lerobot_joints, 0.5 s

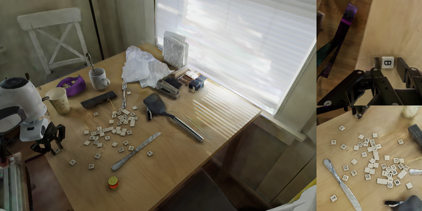R joints 56 22 4 -161 39 184 85, 210 252 15, 0 0 -100, 89 46 0, 32. Camera 352 -373 732, 33 63 -70, 88 -48 -1
{"j1.pos": 55.7, "j2.pos": 21.6, "j3.pos": 3.7, "j4.pos": -161.4, "j5.pos": 38.6, "j6.pos": 183.6, "j7.pos": 84.6, "grip.pos": 36}

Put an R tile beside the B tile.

{"j1.pos": 61.9, "j2.pos": 16.6, "j3.pos": -4.4, "j4.pos": -163.2, "j5.pos": 37.0, "j6.pos": 179.5, "j7.pos": 83.8, "grip.pos": 36}
